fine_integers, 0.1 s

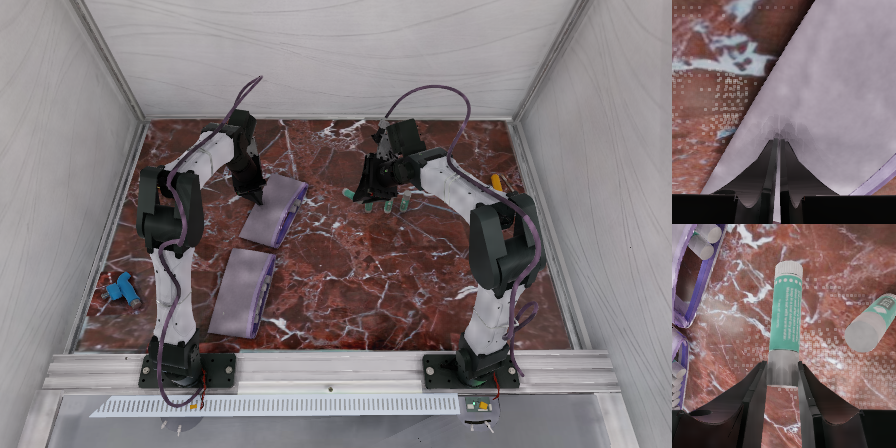R 391 -73 109, 35 55 -76, 18 -83 -52, 18. L 431 190 35, 17 -15 -97, 18 -97 18, 0. Camera -174 -3 941, 50 -1 -86, 0 -100 1
39098,-7295,10851,-25047,-972,-5290,1832,43130,18973,3517,29525,2867,2360,0

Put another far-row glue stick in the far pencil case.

38911,-4472,10927,-23704,-4198,-7766,360,43045,19042,2921,29545,2977,2170,0
